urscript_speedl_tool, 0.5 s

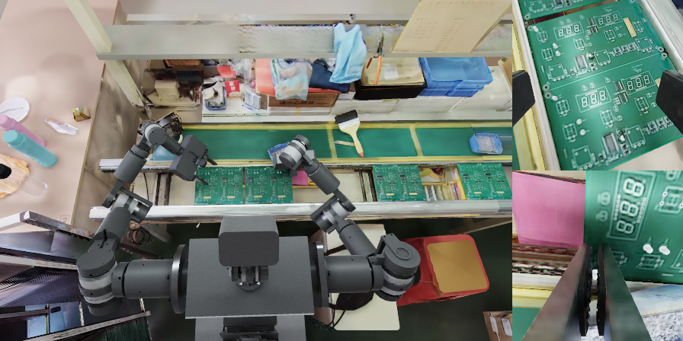R 166 1175 479, -2 100 9, -99 -1 -11, 3. L -173 1128 439, 58 78 -23, -33 -3 -94, 86. Camera 1302, 2 93 37, 100 -2 0

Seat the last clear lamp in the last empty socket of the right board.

speedl(in_tool([0.000, 0.000, 0.003, 0.00, 0.00, 0.00]), a=5) # right
rq_move(255) # right
speedl(in_tool([0.000, 0.000, 0.000, 0.00, 0.00, 0.00]), a=5) # left
rq_move(0) # left
